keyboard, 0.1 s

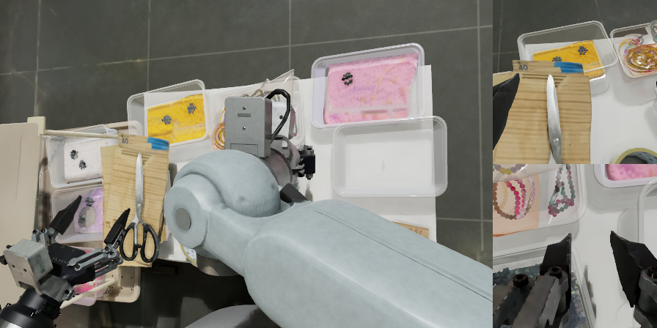R -125 603 53, 3 97 24, 100 -1 -6, 28. L -402 485 -33, 15 59 80, 99 -3 -16, 92. Camera 700, -33 94 5, 94 33 0

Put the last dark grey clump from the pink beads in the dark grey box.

R> d14 f1 w23
